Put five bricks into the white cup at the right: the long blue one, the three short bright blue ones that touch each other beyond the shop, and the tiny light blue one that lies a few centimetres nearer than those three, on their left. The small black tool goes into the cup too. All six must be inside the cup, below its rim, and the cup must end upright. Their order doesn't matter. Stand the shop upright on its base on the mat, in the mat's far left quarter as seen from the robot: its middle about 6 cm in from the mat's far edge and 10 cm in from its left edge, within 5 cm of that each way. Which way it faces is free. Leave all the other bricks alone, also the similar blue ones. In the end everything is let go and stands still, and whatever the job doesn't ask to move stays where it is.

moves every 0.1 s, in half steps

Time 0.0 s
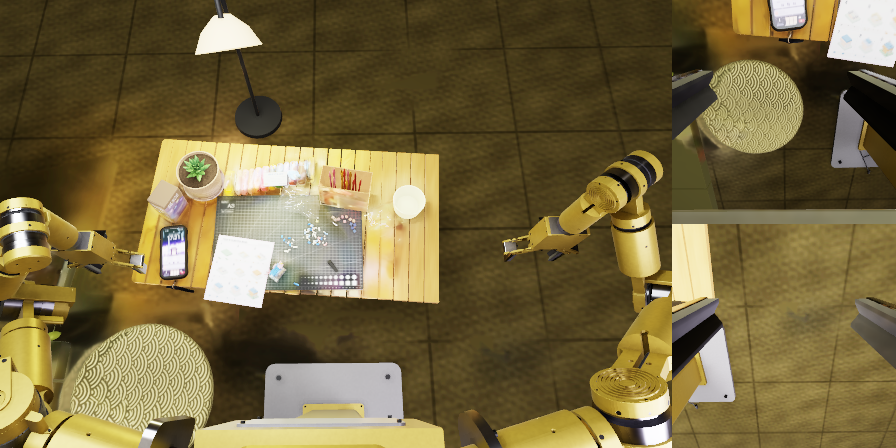C571 R608784326500600499600500501091e646731293 L369775316501600500600499500091e332729290

L508506504e502502500
R500502498 L529522516500502498500e510508501
R500504498 L557544527502504496500e522518503
R498502498 L580566536504506494500e532526502
L598588543506510494500e540534500
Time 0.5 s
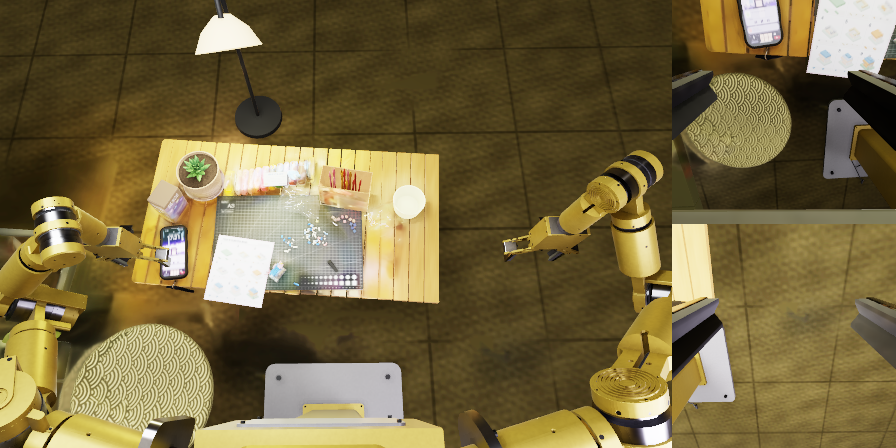C571 R608784326500600499600500501091e646731293 L383785324505600503600496497091e337732290

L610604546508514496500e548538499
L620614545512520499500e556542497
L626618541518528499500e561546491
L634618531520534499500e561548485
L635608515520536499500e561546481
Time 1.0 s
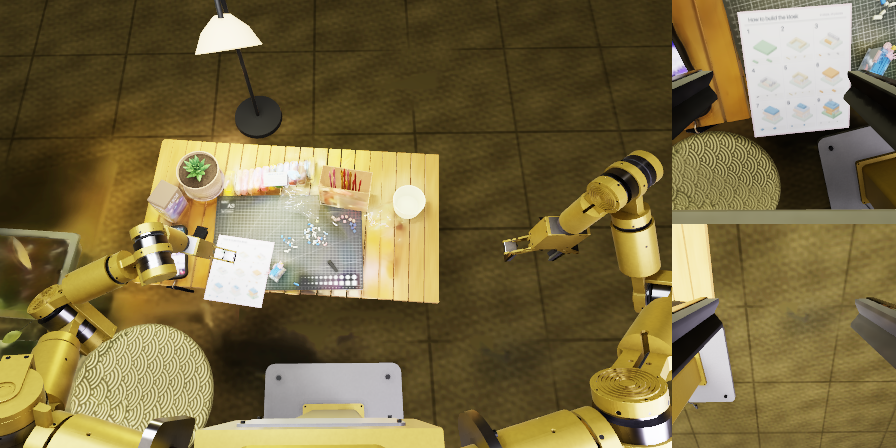C571 R608784326500600499600500501091e646731293 L416813337510598519596496473091e351743289

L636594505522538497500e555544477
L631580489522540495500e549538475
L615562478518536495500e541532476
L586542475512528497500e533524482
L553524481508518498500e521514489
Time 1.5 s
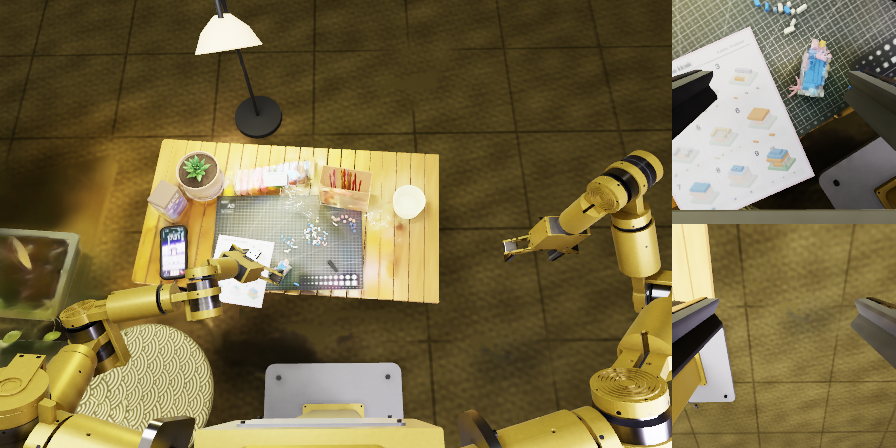C571 R608784326500600499600500501091e646731293 L445829335521593531584499446091e362751284

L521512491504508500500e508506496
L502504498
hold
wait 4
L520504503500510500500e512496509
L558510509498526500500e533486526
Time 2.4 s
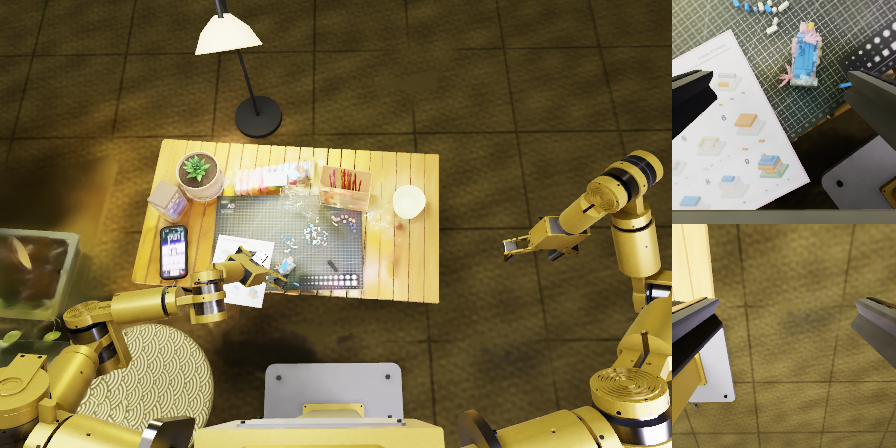C571 R608784326500600499600500501091e646731293 L450831334523593529579500439091e364751284

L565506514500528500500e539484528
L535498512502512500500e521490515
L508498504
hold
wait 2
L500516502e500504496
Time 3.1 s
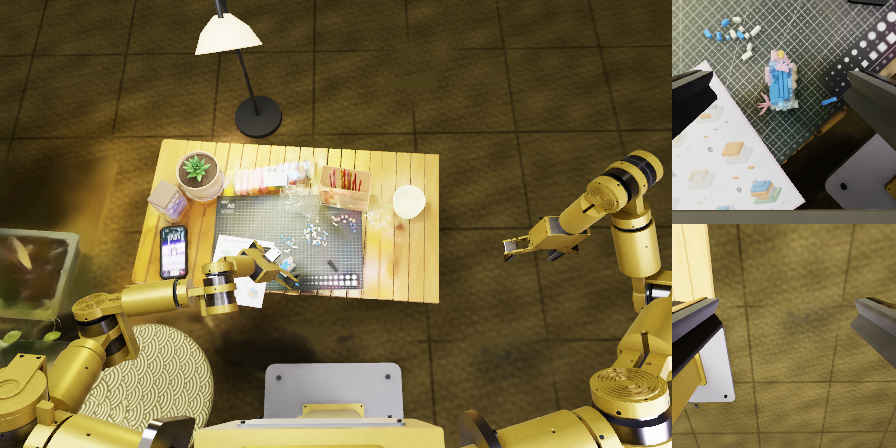C571 R608784326500600499600500501091e646731293 L456832336526593527573500432091e369750287

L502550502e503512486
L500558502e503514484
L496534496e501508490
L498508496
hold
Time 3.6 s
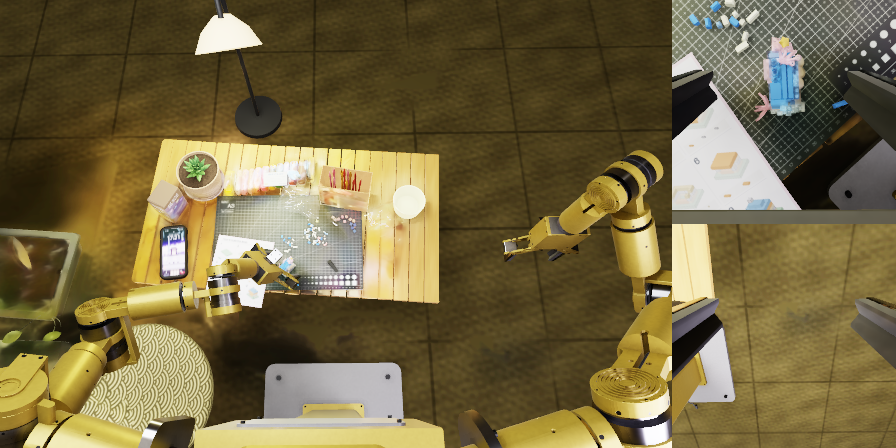C571 R608784326500600499600500501091e646731293 L456840337525593527574500432091e369751285

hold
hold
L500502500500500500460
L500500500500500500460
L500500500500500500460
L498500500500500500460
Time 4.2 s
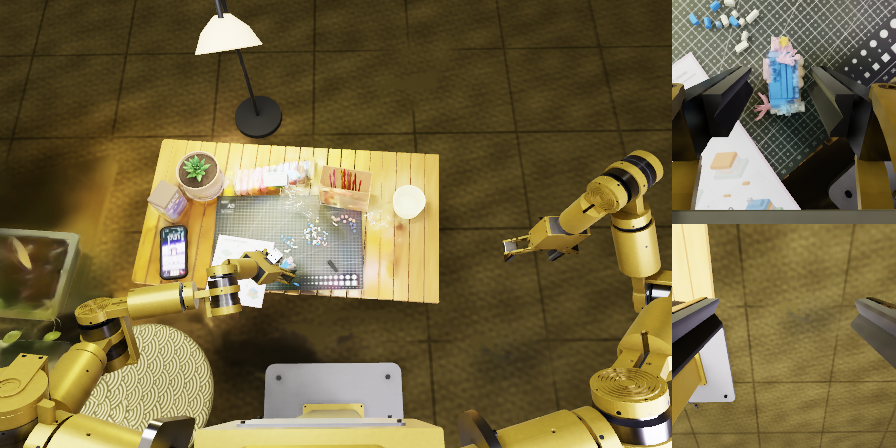C571 R608784326500600499600500501091e646731293 L456840337525593527573500432038e369751285

L500500500500500500460
L500500500500500500468
L500500500500500500476
L500500500500500500476
L500500500500500500476
L500488500
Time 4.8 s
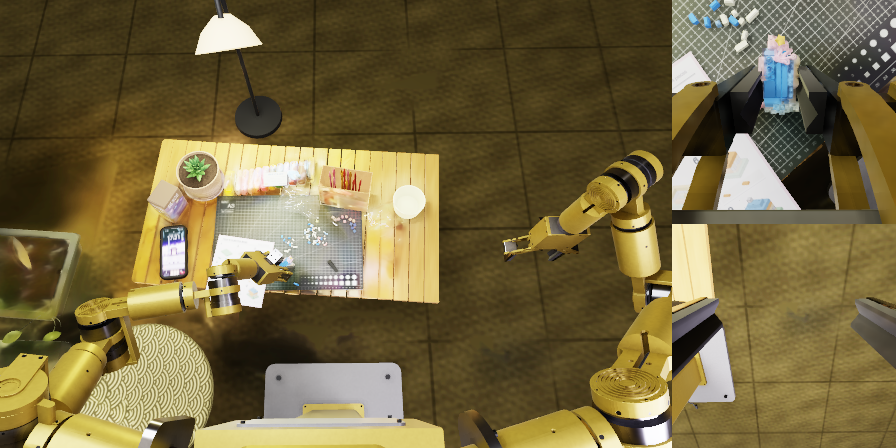C571 R608784326500600499600500501091e646731293 L456840336525593527573500432025e369751285

L500476500
L502470502
L502470504
L500470504
L500470502
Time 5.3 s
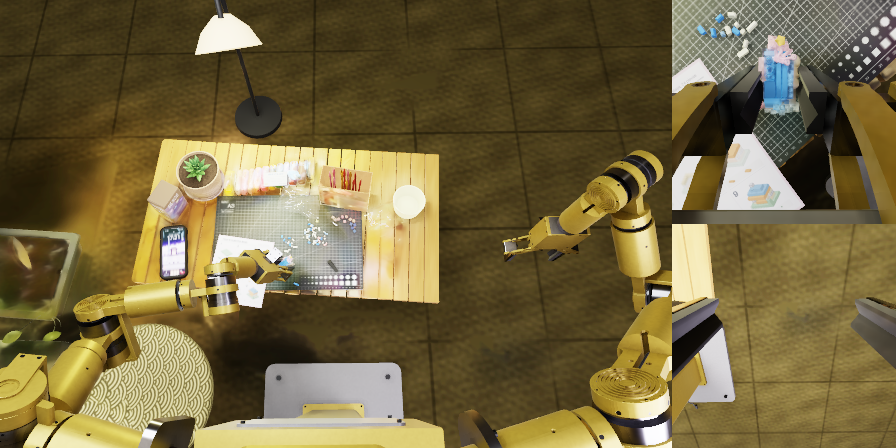C571 R608784326500600499600500501091e646731293 L457833336525593527573500431025e369750287

L502470502
L502482502
L502494504
L500498502
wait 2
L493504510e498498502
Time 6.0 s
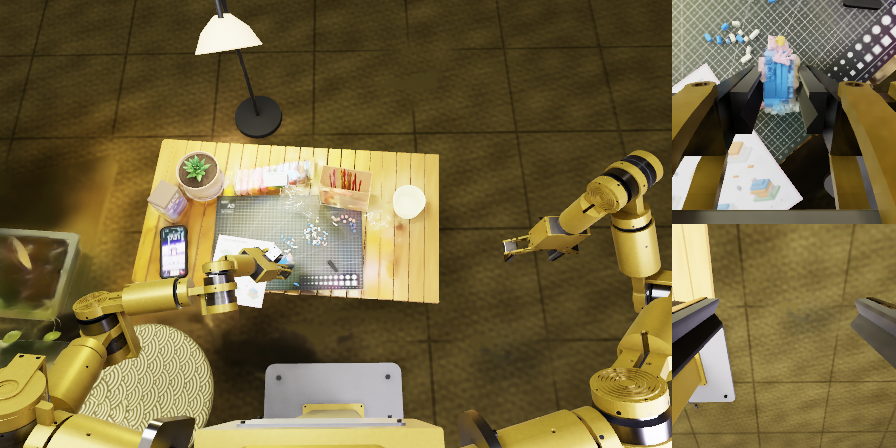C571 R608784326500600499600500501091e646731293 L457830336526593527573500431025e369749288

L476514535498502504490e493492510
L452526566496504506490e491482518
L433528596498502506490e487476523
L416526614e485472525
L409516621498498500490e483470525
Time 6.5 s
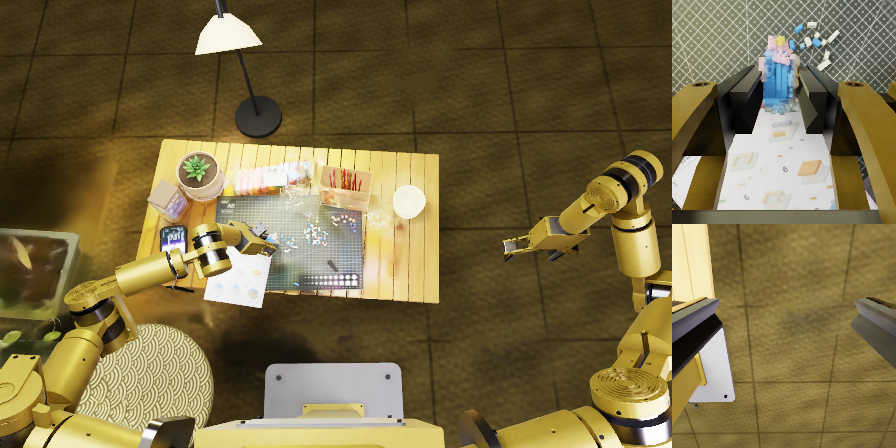C571 R608784326500600499600500501091e646731293 L442837356523594523570501428025e366744293

L405504625500496496490e485468525
L414496611504492494490e485472521
L427492590504492494490e487478517
L453492558502494498490e493484512
L483494523e498494504
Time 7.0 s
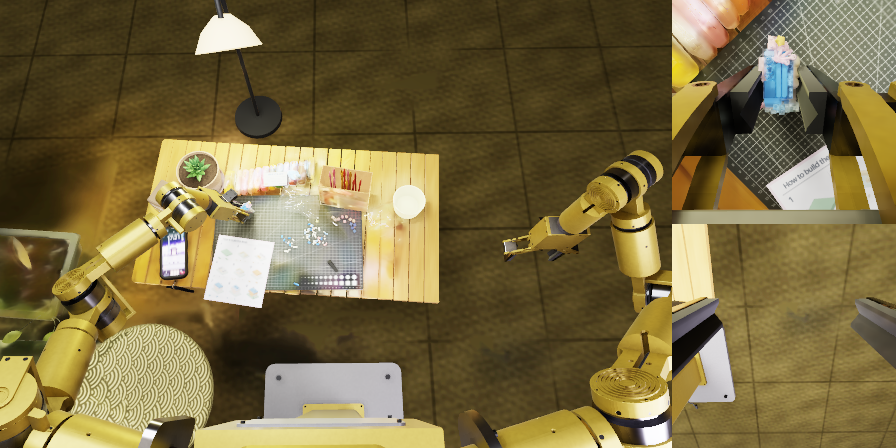C571 R608784326500600499600500501091e646731293 L424837379525593526573500432025e363738297

L498498506
hold
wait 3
L500502500
L500504502
L500506500
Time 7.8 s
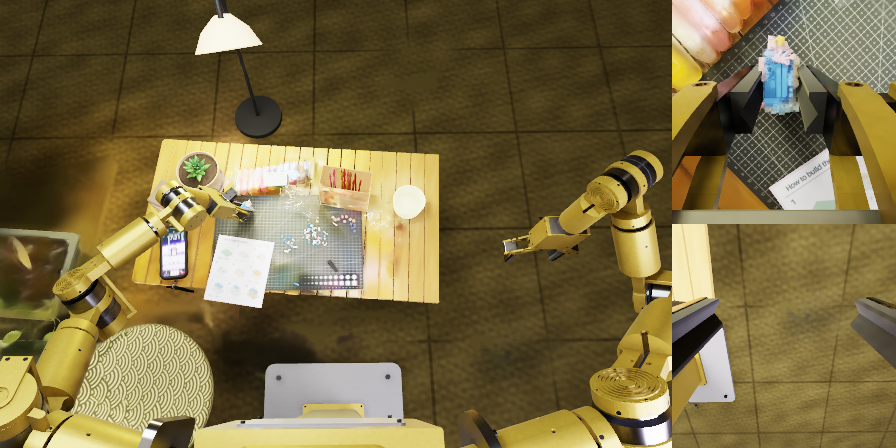C571 R608784326500600499600500501091e646731293 L424837379525593527573500432025e364738298

L500506500
L500506500
L500506502
L502506500
L502504500
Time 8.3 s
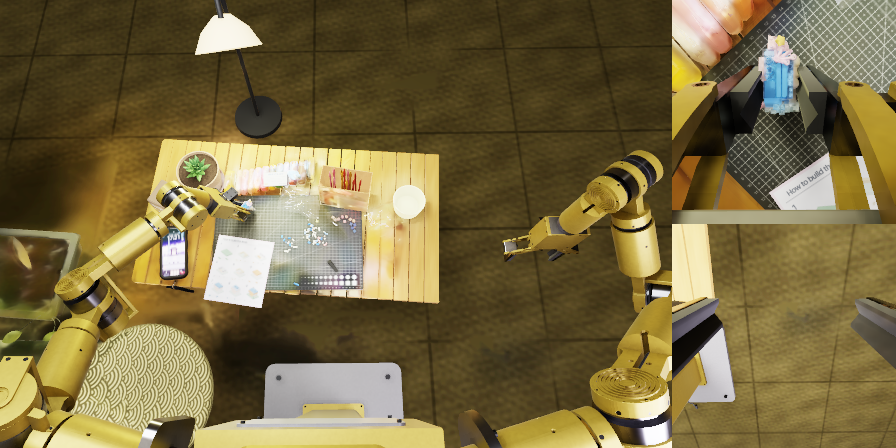C571 R608784326500600499600500501091e646731293 L424838380525593527573500432025e365738298

L500506500
L500506502
L500506500
L500504500
L500506500
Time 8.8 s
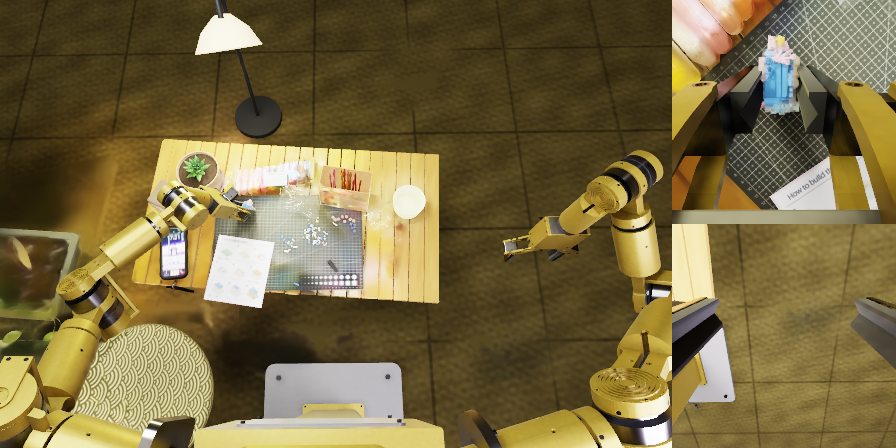C571 R608784326500600499600500501091e646731293 L424839380526593527573500432025e365738298

L500506500
L500504500
hold
hold
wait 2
L500500500500500500540
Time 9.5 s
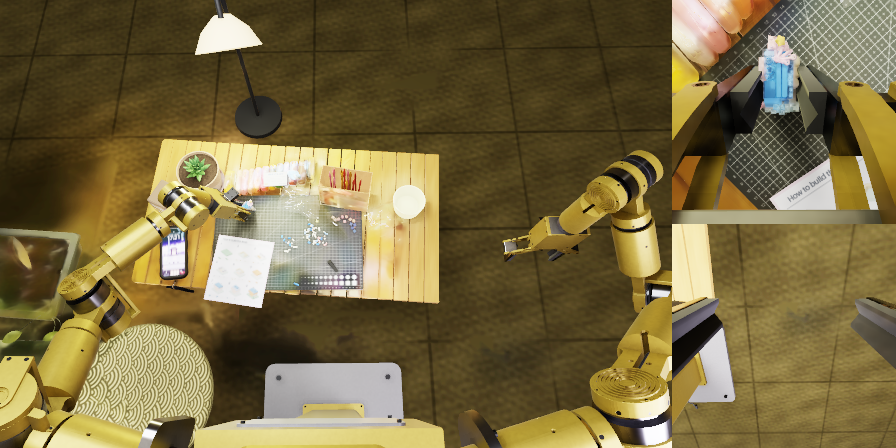C571 R608784326500600499600500501091e646731293 L425839380526593527573500432027e366738298

L500500500500500500540
L498500500500500500538
L500500500500500500519
L500500500500500500505
hold
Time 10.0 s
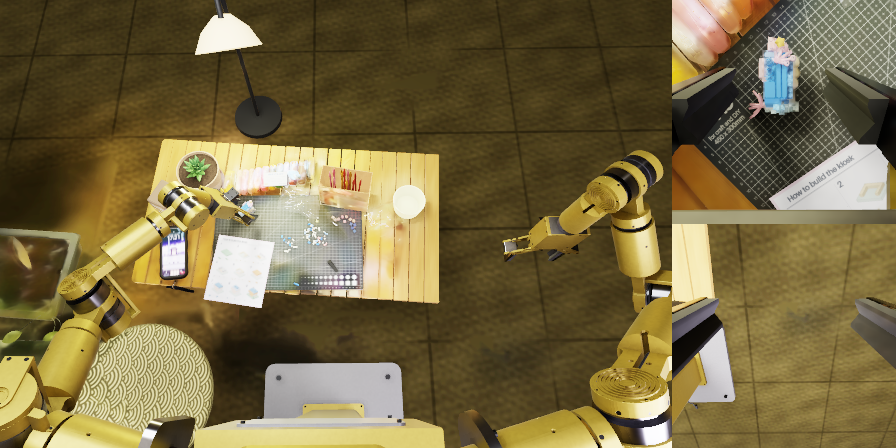C571 R608784326500600499600500501091e646731293 L425839380526593527573500432066e366738298

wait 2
L500488500
L500476500
L500472502
L500470502
L500470502
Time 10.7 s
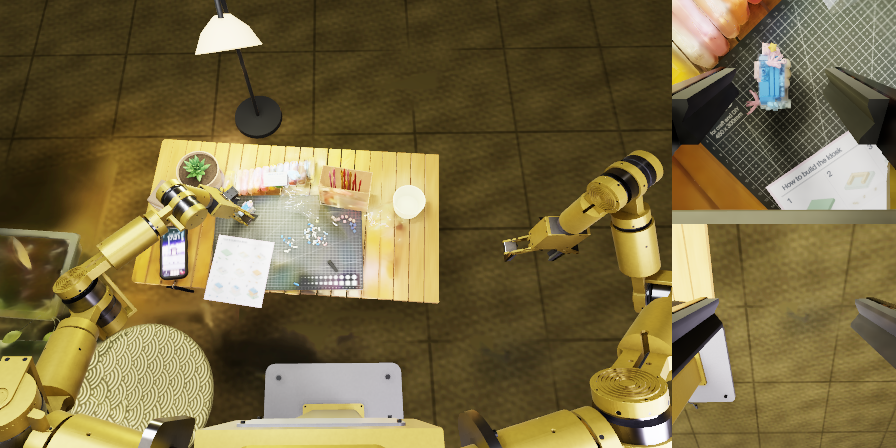C571 R608784326500600499600500501091e646731293 L425835379526593526573499431066e364737298

L500470502
L500470504
L500482504
L500494504
hold
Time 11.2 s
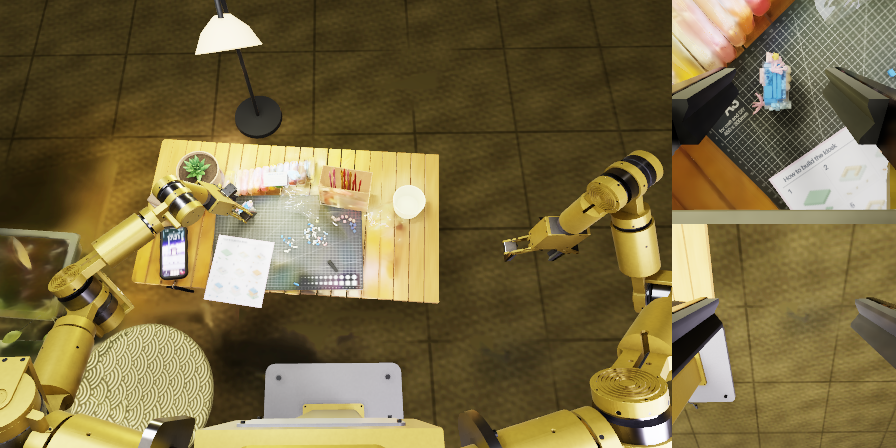C571 R608784326500600499600500501091e646731293 L425830379526593526573499431066e362736299

hold
R496506502e498502500
R479518511502500504500e490510499
R455536522502500506500e480520499
R432554530504498508500e466530500
R414570537503496510500e456538498
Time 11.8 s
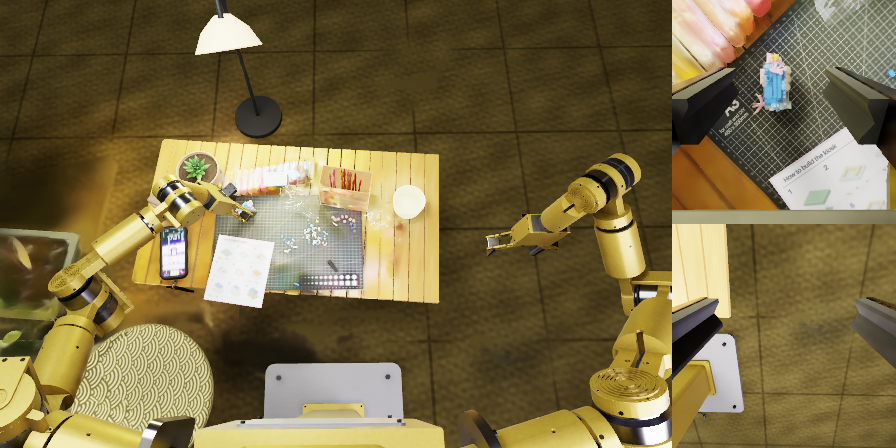C571 R598792332496600502600504501091e641736293 L425830380526593526573499431066e362736299

R400582541505496510500e446542495
R386592540508494508500e438546493
R374600537510490509500e431548488
R366604531514486507500e427548484
R359604522516482505500e423546482
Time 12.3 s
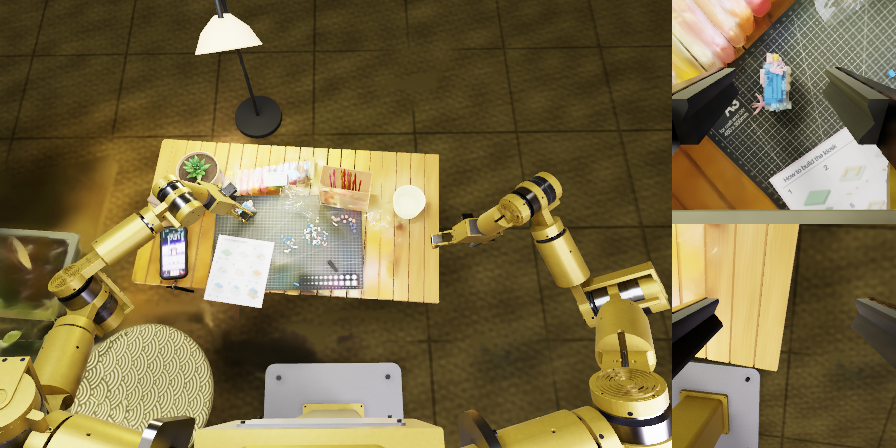C571 R567818345488598513599510510091e625747290 L425830380526593526573499431066e362736299

R353596514518476503500e419540480
R343588507522472503500e417538477
R336574499524470505500e419532474
R334558491526466505500e419526474
R337540481528464506500e425522474
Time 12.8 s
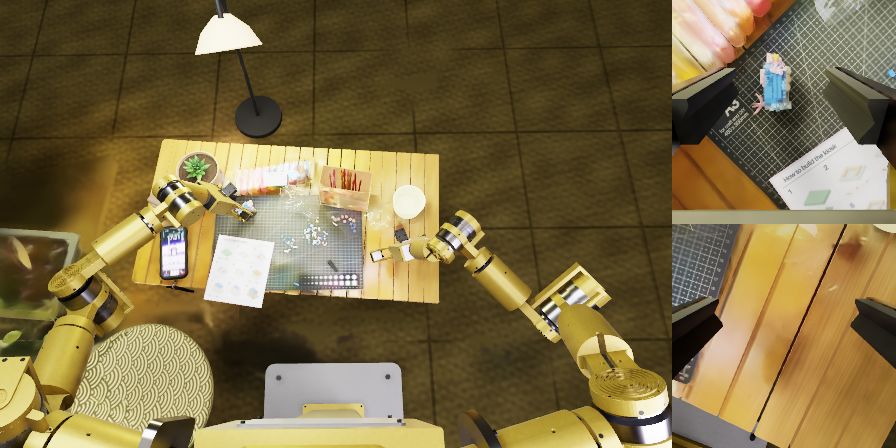C571 R527837349479592532592507538091e605756284 L425830380526593526573499431066e362736299

R337526471526464505500e429516474
R348512466524466505500e435512476
R362500464524468507500e445508479
R386494468520474507500e459506482
R418492469512480505500e467502486
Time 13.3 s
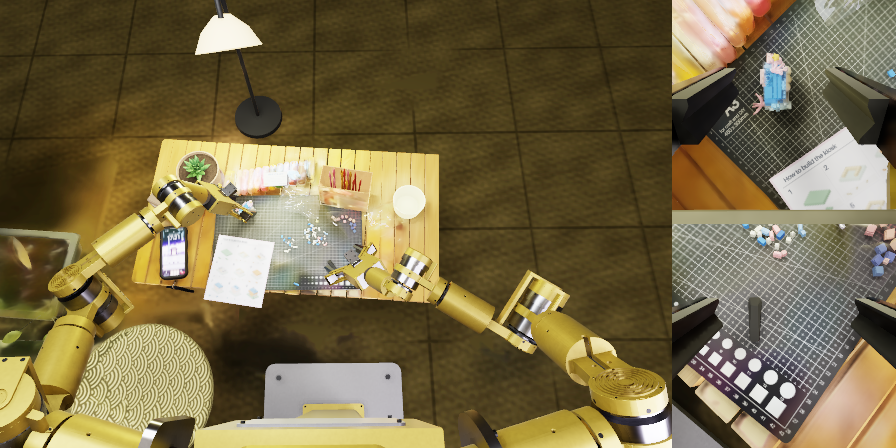C571 R493839342465583543578501562091e591758279 L425830380526593526573499431066e362736299

R451494479506488502500e480502493
R480498493e492500498
R494500498
hold
hold
hold
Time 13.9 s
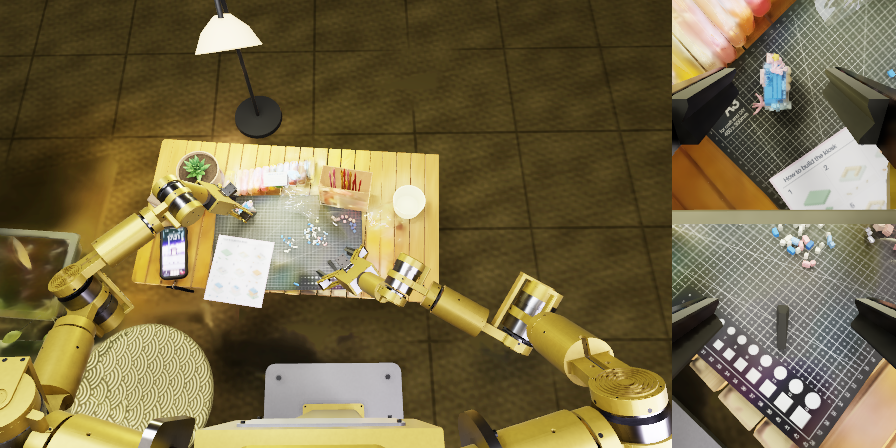C571 R489838340463582543576500565091e589758278 L425830380526593526573499431066e362736299

R500502500500500500460
R498504500500500500460
R498504500500500500460
R498504498500500500467
R498506500500500500484
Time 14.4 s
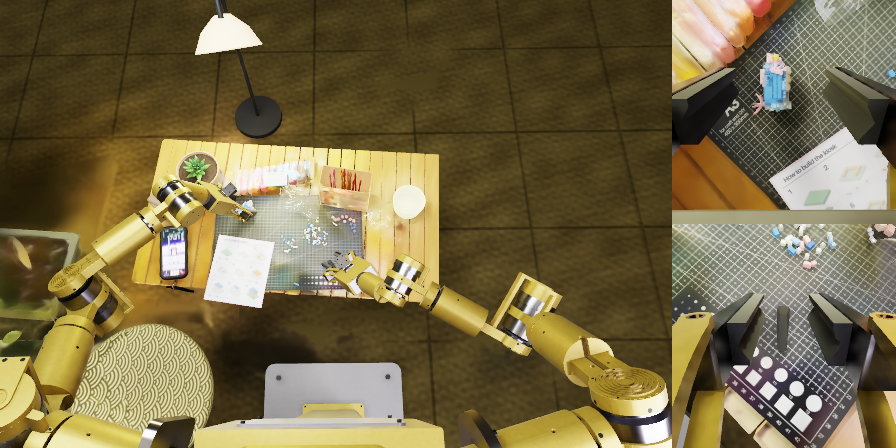C571 R488839340463582543576500565031e589758278 L425830380526593526573499431066e362736299

R498506500500500500494
R498504498
R498504498
R498506500
R498506500
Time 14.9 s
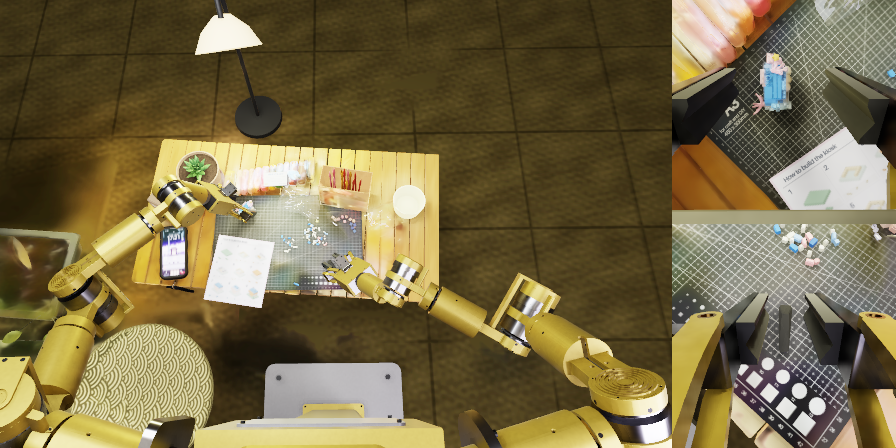C571 R488840340463582544576500565028e588758277 L425830380526593526573499431066e362736299

R498504500
R498504500
R500506500
R500502500
hold
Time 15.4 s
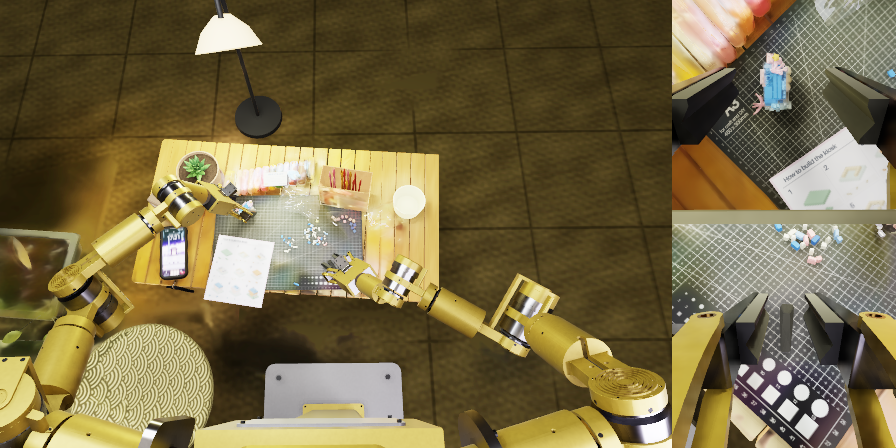C571 R488841340463582543576500565028e588759277 L425830380526593526573499431066e362736299

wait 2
R500502500
R500504500
R500506498
R502506498
R502506500
R500506500
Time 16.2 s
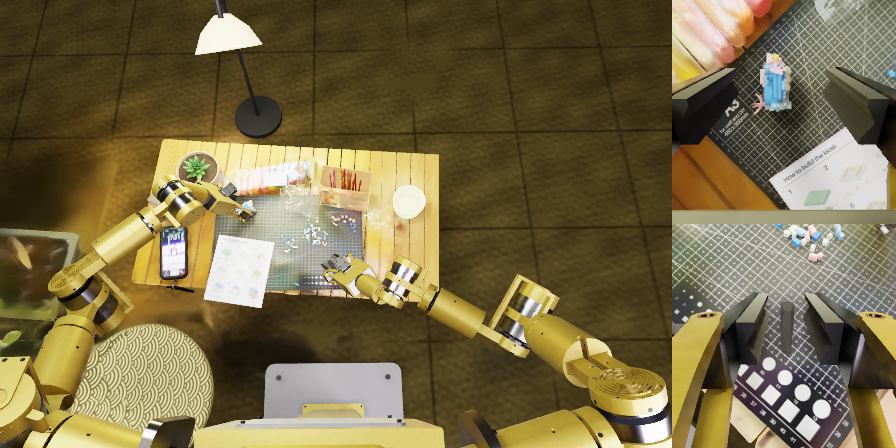C571 R488842340463582543576500565028e588759277 L425830380526593526573499431066e362736299

R500506500
hold
hold
hold
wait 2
R500502500500500500479
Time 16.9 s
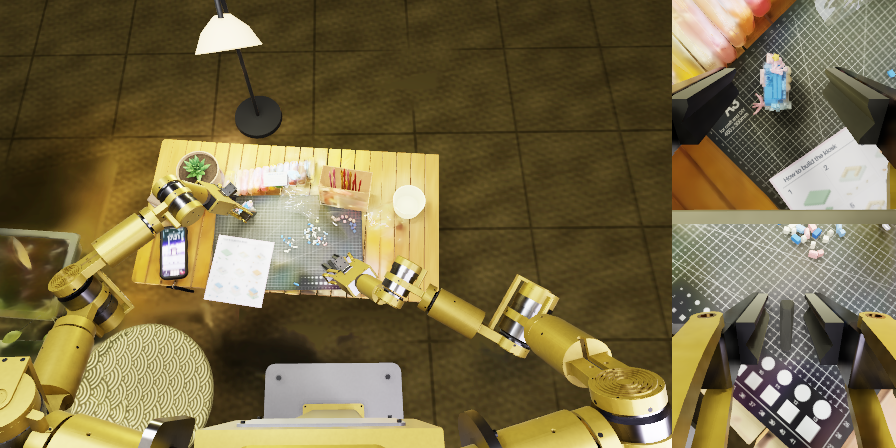C571 R488843340463582543576500565024e587759277 L425830380526593526573499431066e362736299

R502500500500500500479
R500500500500500500489
hold
hold
hold
R500488500
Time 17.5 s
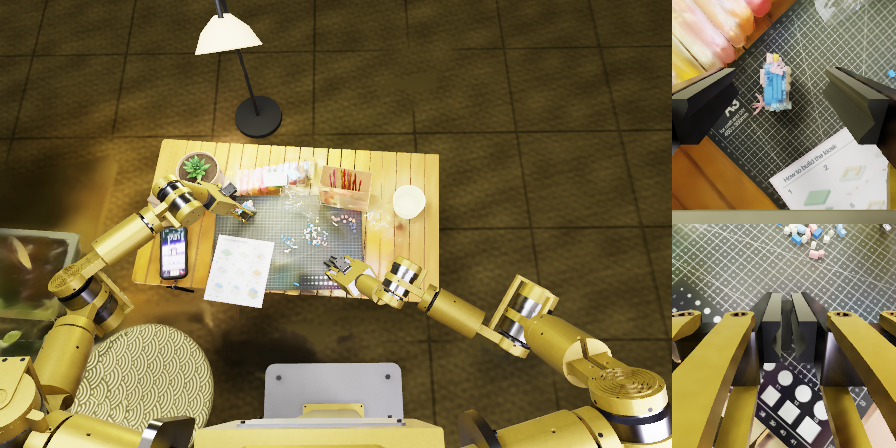C571 R488843340463582543576500565008e587759277 L425830380526593526573499431066e362736299

R500476500
R500472500
R500470502
R500470502
R500470502
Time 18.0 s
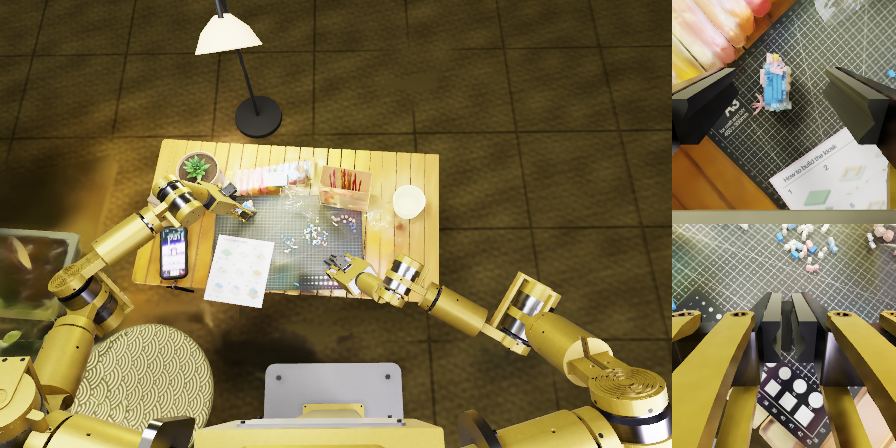C571 R488836339463582543576500565008e588758278 L425830380526593526573499431066e362736299

R500470502
R498478502
R498490504
hold
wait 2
R527504523500504498500e511494513
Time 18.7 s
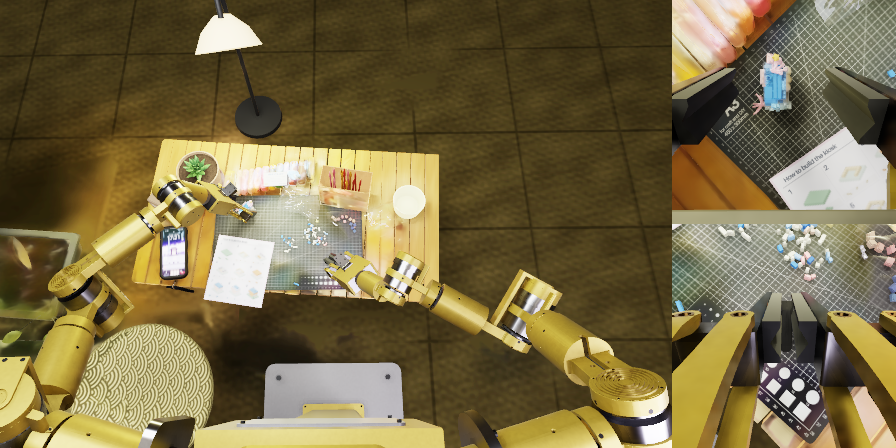C571 R488833340463582543576500565008e590756281 L425830380526593526573499431066e362736299

R598512585494514492500e540478544
R678506656491528485500e570452578
R733474707491540487500e593428595
R649470634496526494500e561450559
R642450622498526498500e559446549
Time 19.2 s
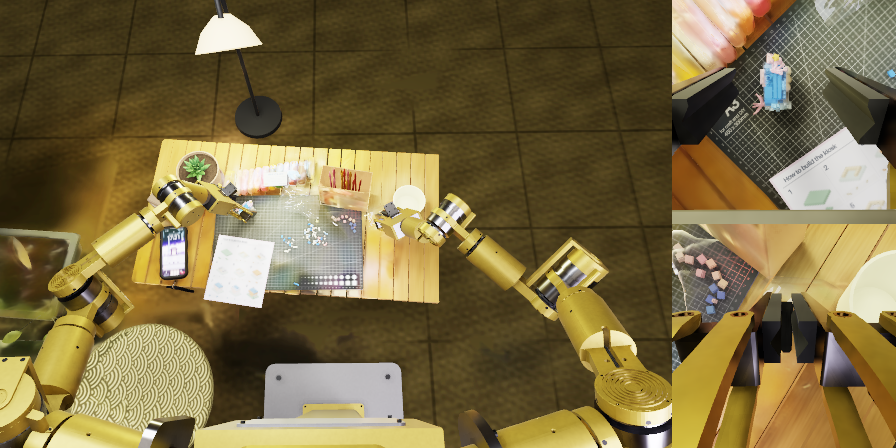C571 R527830373479588543589499546008e605746296 L425830380526593526573499431066e362736299

R661430629496532502500e569434554
R640430616500528502500e558442541
R561466549500512500500e523476515
R513490513
hold
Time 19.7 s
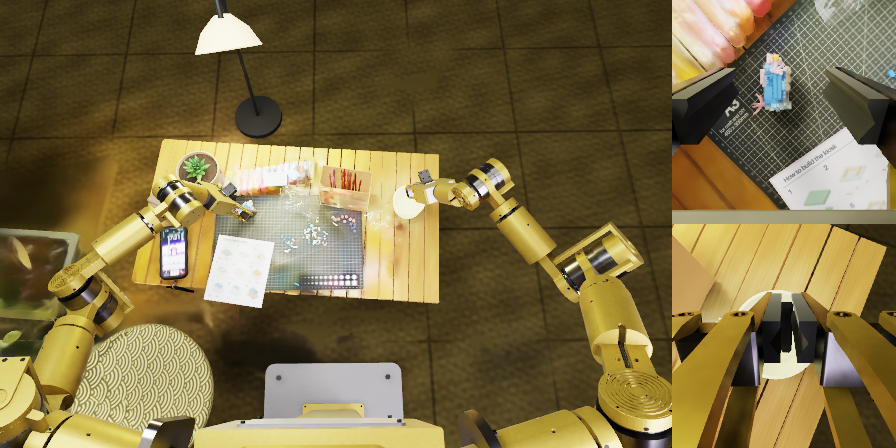C571 R547820390484588544594500533008e613737302 L425830380526593526573499431066e362736299

hold
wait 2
R496522500e496504498
R486568497e484512493
R484600491e474516491
R489584487e478514491
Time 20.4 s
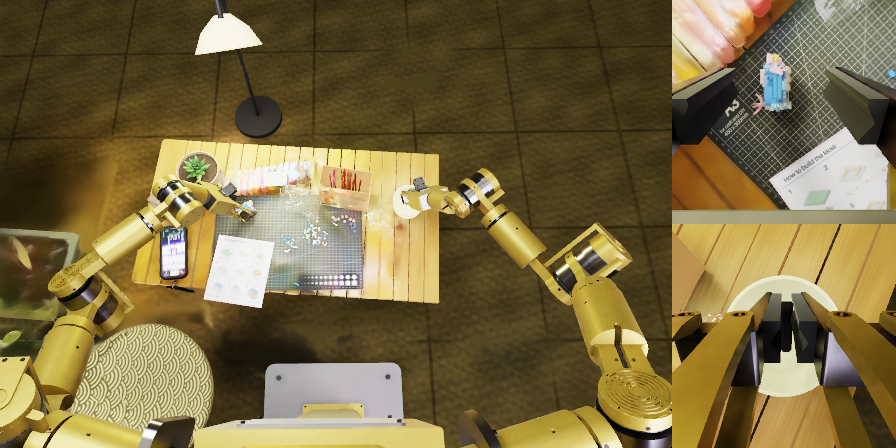C571 R545834389484588545594500533008e610739301 L425830380526593526573499431066e362736299

R494538492e490506495
R498510496
hold
hold
hold
R500488500500500500519
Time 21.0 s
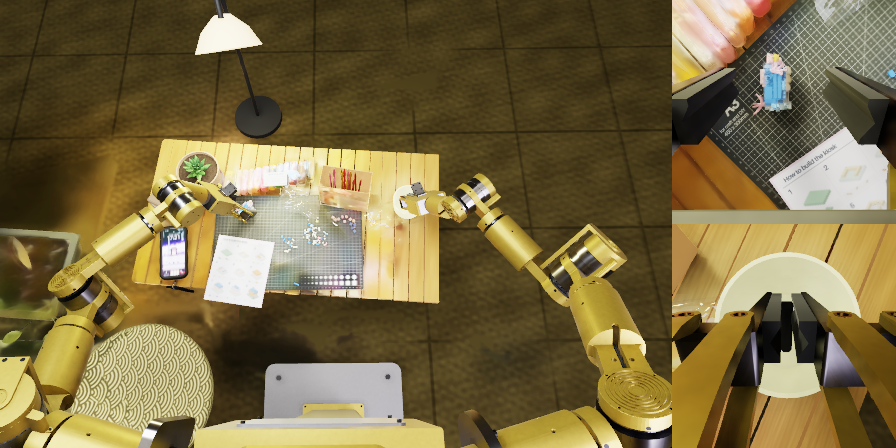C571 R545837388484588544594500533010e609739301 L425830380526593526573499431066e362736299

R500476500500500500519
R498470502502500500513
R500470502
R502472502
R502482502
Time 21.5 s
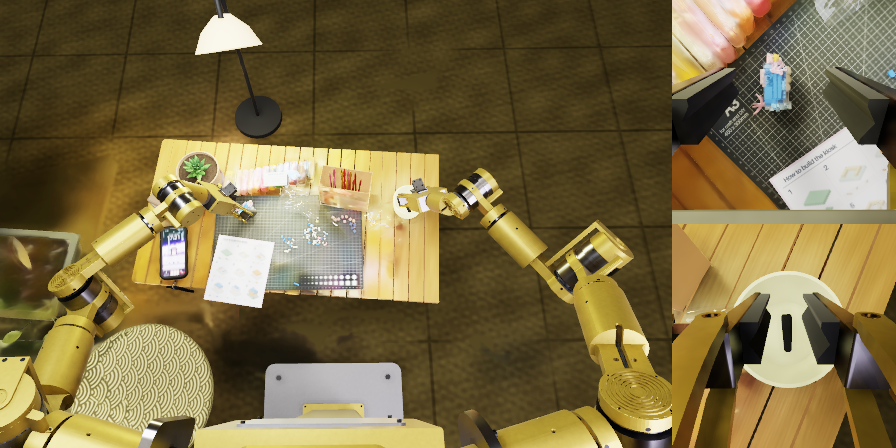C571 R545830388485588545594500533025e611738302 L425830380526593526573499431066e362736299

R502480502
R500474500
R500470502
R500470502
R500470502
